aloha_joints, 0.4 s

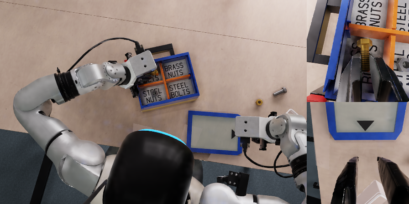R joints -80 -95 93 -15 20 5 60, 208 -227 57, -5 17 -98, 97 22 -1, 25. L joints -50 70 -50 -23 -73 46 1, 278 90 57, 41 -51 -76, -77 -63 1, 10. Camera 56 7 920, 17 6 -98, 30 -95 0
[-0.870, 1.230, -0.865, -0.397, -1.282, 0.799, 0.017, 0.12, -1.393, -1.664, 1.616, -0.265, 0.353, 0.086, 1.039, 0.30]

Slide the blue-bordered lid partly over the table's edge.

[-0.870, 1.230, -0.865, -0.397, -1.282, 0.799, 0.017, 0.00, -1.312, -1.561, 1.655, -0.155, 0.323, 0.041, 0.937, 0.82]
